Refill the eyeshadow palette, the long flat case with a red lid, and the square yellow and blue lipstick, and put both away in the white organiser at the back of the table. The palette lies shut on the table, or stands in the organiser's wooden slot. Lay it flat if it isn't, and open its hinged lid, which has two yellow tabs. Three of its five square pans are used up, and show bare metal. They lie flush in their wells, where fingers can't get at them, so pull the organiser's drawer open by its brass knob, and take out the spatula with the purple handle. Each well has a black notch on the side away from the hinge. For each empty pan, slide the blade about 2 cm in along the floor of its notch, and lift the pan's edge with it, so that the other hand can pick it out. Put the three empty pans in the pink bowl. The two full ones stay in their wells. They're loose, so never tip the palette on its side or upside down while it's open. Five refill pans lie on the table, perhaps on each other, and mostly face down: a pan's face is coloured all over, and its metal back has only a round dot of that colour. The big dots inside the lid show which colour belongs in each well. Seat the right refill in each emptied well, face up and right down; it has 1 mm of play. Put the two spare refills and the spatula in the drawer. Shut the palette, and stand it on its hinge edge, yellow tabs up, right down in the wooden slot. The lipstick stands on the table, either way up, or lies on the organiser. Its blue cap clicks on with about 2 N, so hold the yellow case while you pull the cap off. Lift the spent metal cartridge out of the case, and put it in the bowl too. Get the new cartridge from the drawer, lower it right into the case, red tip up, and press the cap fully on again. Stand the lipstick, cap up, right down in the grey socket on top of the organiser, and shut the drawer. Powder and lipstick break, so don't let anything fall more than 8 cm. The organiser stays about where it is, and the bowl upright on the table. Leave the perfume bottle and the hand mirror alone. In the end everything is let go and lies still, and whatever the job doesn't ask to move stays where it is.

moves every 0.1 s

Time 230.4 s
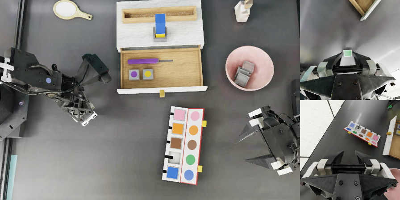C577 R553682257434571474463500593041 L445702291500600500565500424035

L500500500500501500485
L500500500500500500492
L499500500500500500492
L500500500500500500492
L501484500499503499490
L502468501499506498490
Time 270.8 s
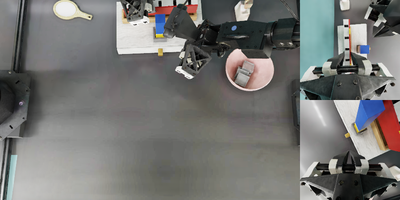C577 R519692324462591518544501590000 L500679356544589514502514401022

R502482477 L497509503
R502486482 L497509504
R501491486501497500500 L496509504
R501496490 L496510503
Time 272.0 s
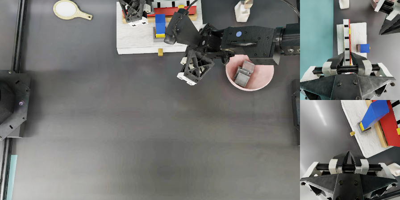C577 R519688319462591518542500591000 L499680356544589513502514401022

L498507497
L499507496
L498507499496499502490
L498508501493499502490
L498508502491499501490
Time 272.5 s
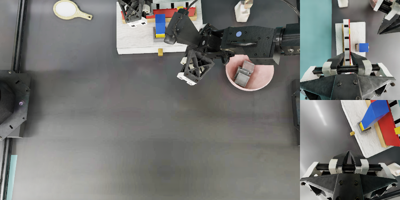C577 R519688319462591518542500591000 L498680354543590509502509400022

L500509505490500501490
L499510508490499501490
L499510508490499501490
L500513507493499501490
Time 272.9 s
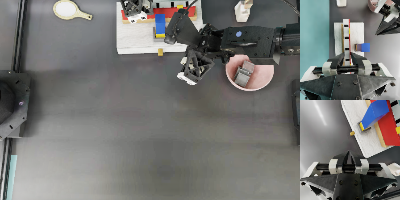C577 R519688319462591518542500591000 L498681355543590500502499400022

L501515505496500501490
L501515504
L501516504
L501519504
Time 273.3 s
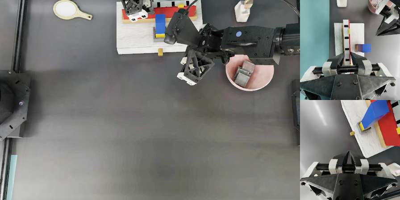C577 R519688319462591518542500591000 L499681356544590499502498400022

L500520504
L499520504
L498519503
L498520503
L497520502499500503490
L497519502499500503490
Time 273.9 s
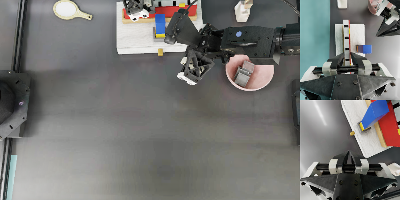C577 R519688319462591518542500591000 L500681356545590499502498400022

L497519502499500503490
L497519502498500503490
L497520502498500503490
L497520501498500503490
L497512502498500503490
L497505502498500503490
L497500501502500502490
L498496501505501500490
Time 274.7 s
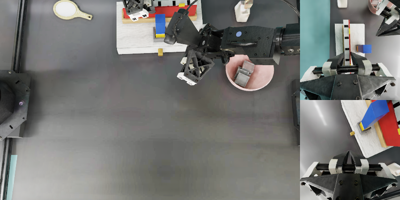C577 R519688319462591518542500591000 L499681356543590500502500400022

L498495501510501497490
L498495500513501495490
L500496499510501496490
L501500497505501498490
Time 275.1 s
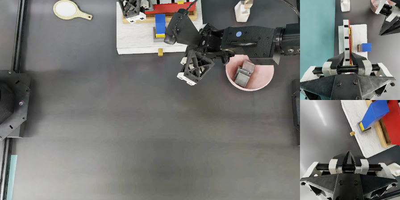C577 R519688319462591518542500591000 L499679357548587511502512401022

L500502498
L499502499
hold
L499502499
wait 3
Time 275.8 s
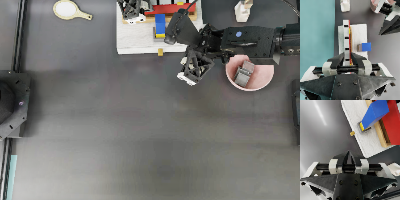C577 R519688319462591518542500591000 L499679357548587512502513401022

hold
L501501499
L500502499
L500504498
L500504498
L500504498501500501490
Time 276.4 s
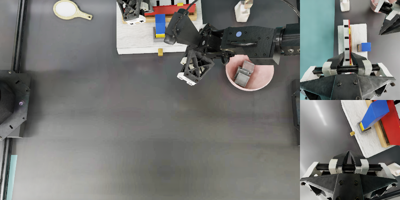C577 R519688319462591518542500591000 L499680357548587512502513401022

L499503499
L499502499
L498502500
L499502500500500501490
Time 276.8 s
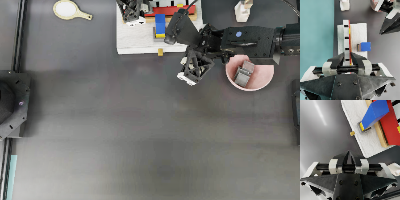C577 R519688319462591518542500591000 L498681356547587513502514401022

L499503500500500502490
L500503500501500503490
L500504501500499503490
L500503501500499503490
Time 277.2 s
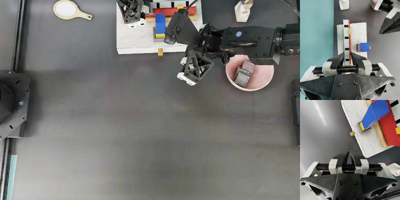C577 R519688319462591518542500591000 L499681356546588514502515401022

L500504502500500503490
L500505501
L501505500
L501505500
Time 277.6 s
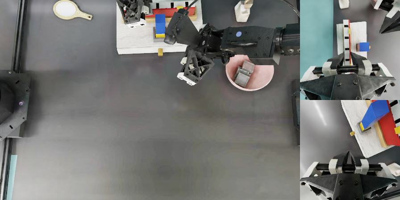C577 R519688319462591518542500591000 L498681355544588514502515401022

L501505499
L501506499
L501505498
L501506500496499501490
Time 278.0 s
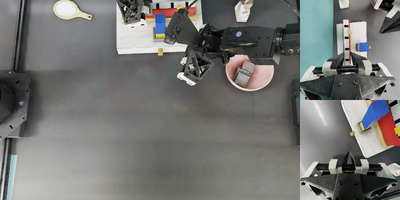C577 R519688319462591518542500591000 L498681355544589514502515401022

L501507502494500500490
L500507504492500500490
L500509507491499500490
L499509510490498501490
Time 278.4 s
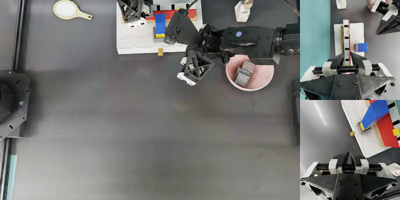C577 R519688319462591518542500591000 L499681354545589506501506400022

L499510509490499501490
L500510508494500501490
L499509507496499501490
L499509507
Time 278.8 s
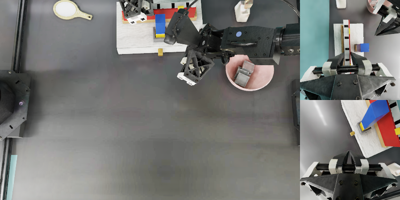C577 R519688319462591518542500591000 L499681354545589501502500400022

L498509506
L499508507
L499508507
L498508505
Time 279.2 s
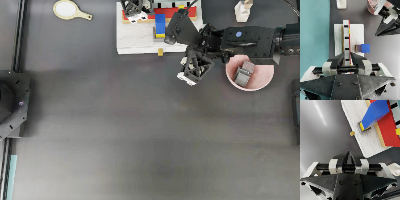C577 R519688319462591518542500591000 L499681355545589500502499400022

L497508504
L498508503
L497507503
L497508502
L497506502
L496508503
L496508503498500501490
